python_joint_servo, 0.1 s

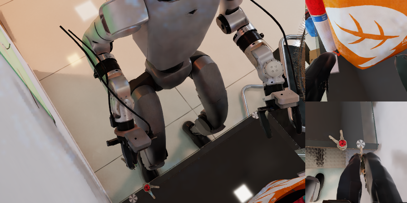R joints 27 -16 -1 -26 1 42 -3, 209 -253 115, 71 -24 -66, -3 -95 32, 2. L joints -5 14 -3 1 -4 15 -18, 360 126 183, 90 -32 -28, -36 -93 -7, 69. Camera 423 -316 1003, -35 21 -91, 51 86 0
right.servo_j([0.465, -0.274, -0.023, -0.460, 0.009, 0.729, -0.047])
right.gripper.move(0.002)
left.servo_j([-0.086, 0.238, -0.052, 0.020, -0.069, 0.267, -0.311])
left.gripper.move(0.069)

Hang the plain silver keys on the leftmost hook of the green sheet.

right.servo_j([0.659, -0.235, -0.022, -0.522, -0.061, 0.569, -0.148])
right.gripper.move(0.000)
